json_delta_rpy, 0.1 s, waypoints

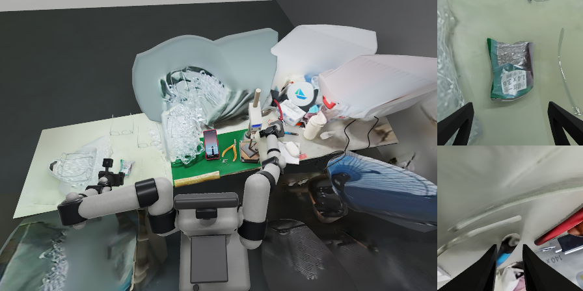R 588 -446 15, 29 -51 -81, 96 14 26, 25. L 310 490 96, 65 -6 -76, -10 -100 -1, 72. Camera -188 -24 1273, 48 -2 -88, -4 -100 0

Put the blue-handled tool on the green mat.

{"right": {"position": {"x": -10.1, "y": 1.6, "z": -4.9}, "rotation": {"roll": 1.3, "pitch": 3.6, "yaw": 0.3}, "grip": 0.22}, "left": {"position": {"x": 0.3, "y": 0.1, "z": 0.2}, "rotation": {"roll": -0.1, "pitch": 0.5, "yaw": 0.0}, "grip": 0.81}}
